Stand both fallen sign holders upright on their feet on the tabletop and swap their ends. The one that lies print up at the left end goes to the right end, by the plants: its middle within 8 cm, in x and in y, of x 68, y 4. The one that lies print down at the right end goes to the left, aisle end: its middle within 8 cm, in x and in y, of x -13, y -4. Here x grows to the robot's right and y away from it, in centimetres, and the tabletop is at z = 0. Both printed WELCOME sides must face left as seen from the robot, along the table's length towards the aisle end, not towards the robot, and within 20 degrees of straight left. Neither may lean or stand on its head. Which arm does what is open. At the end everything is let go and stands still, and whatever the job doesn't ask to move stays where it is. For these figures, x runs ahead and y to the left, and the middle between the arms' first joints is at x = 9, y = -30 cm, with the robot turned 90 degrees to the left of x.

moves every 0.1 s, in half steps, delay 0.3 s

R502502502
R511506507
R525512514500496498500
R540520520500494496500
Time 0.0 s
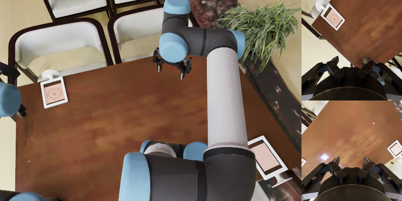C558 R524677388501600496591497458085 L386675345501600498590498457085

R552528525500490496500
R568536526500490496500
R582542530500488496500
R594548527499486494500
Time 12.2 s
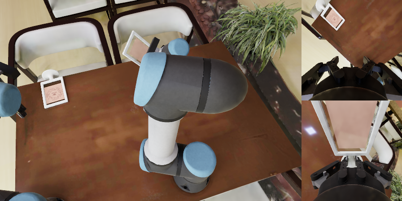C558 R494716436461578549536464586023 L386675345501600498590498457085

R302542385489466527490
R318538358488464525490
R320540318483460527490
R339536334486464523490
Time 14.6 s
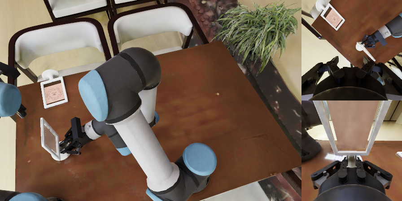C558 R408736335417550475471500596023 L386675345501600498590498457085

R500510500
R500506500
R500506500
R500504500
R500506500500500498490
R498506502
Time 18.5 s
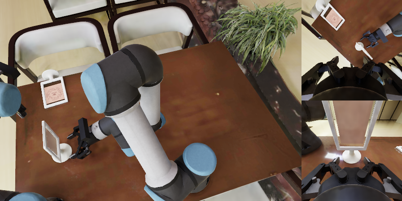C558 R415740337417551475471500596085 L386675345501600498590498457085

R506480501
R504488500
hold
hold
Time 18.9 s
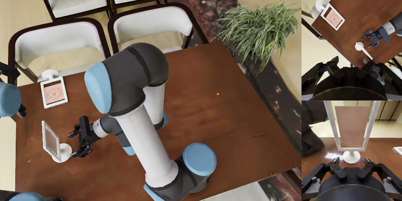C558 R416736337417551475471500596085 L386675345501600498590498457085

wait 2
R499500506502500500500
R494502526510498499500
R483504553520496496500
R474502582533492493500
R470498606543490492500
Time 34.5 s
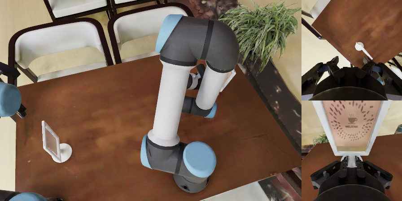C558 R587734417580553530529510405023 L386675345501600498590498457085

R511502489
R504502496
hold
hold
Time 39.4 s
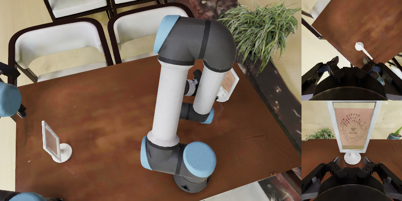C558 R583733409582551525529500404085 L386675345501600498590498457085

R494480495
R496492496
hold
hold
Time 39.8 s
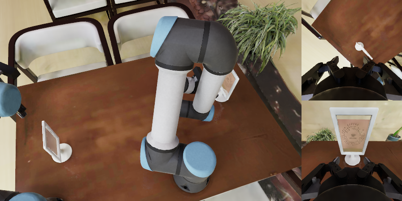C558 R582728409582551525529500404085 L386675345501600498590498457085

hold
hold
hold
hold
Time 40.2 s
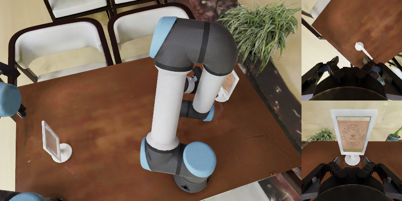C558 R582728409582551525529500404085 L386675345501600498590498457085

hold
hold
hold
hold
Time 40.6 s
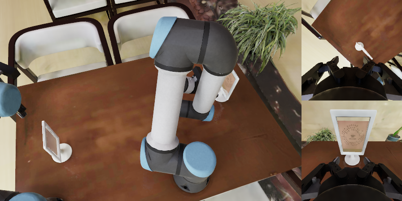C558 R582728408582551525529500404085 L386675345501600498590498457085

hold
hold
hold
hold
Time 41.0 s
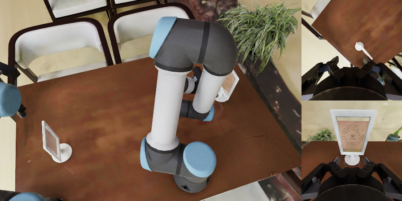C558 R582728408582551525529500404085 L386675345501600498590498457085

done
